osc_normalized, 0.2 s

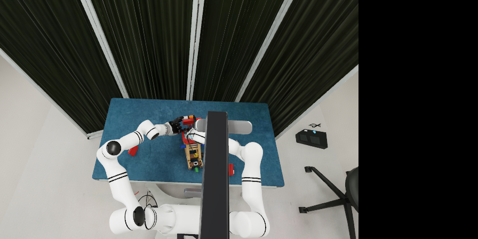R 524 -20 261, 100 -7 -7, -7 -1 -100, 64, tips -9 61 134, -8 143 141, -15 90 84, -33 89 79, -52 94 76. L 544 43 260, 66 -75 9, 20 6 -98, 17, tips -7 73 134, -5 114 140, 5 84 86, 23 85 82, 42 91 79. Camera -11 51 1268, 48 1 -88, 4 -100 1

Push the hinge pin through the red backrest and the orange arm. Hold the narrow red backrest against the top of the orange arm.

[-0.152, 0.011, 0.007, 0.001, 0.003, 0.000, -0.38, 0.000, 0.000, 0.000, 0.000, 0.000, 0.000, 0.000, 0.000, 0.000, 0.000, 0.000, 0.000, 0.000, 0.000, 0.000, 0.000, 0.000, 0.000, 0.000, 0.000, 0.000, 1.00, 0.000, 0.000, 0.000, 0.000, 0.000, 0.000, 0.000, 0.000, 0.000, 0.000, 0.000, 0.000, 0.000, 0.000, 0.000]
